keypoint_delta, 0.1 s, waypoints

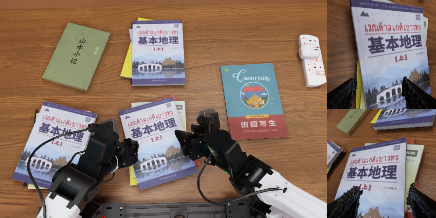R 67 787 199, -58 55 60, 81 43 39, 53. L -105 785 152, 33 81 48, 89 -44 12, 52. Camera 897, 0 95 32, 100 0 0

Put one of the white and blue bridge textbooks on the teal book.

R500500500503501501496498498 L500500500495504499503500500
